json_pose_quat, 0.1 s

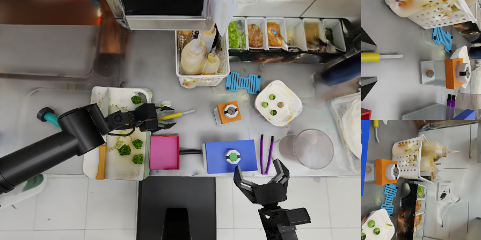R 254 -233 175, 95 15 -28, 16 -99 3, 107. L 395 22 49, 16 -81 -56, -98 -19 -1, 38. Camera 293 -6 707, 14 -1 -99, 0 -100 1
{"right": {"position": [0.254, -0.233, 0.175], "rotation": [0.039, -0.796, -0.074, -0.599], "gripper": 0.107}, "left": {"position": [0.395, 0.022, 0.049], "rotation": [0.294, 0.682, -0.564, 0.362], "gripper": 0.038}}

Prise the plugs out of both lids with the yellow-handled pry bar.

{"left": {"position": [0.400, 0.035, 0.046], "rotation": [0.286, 0.697, -0.549, 0.363]}}
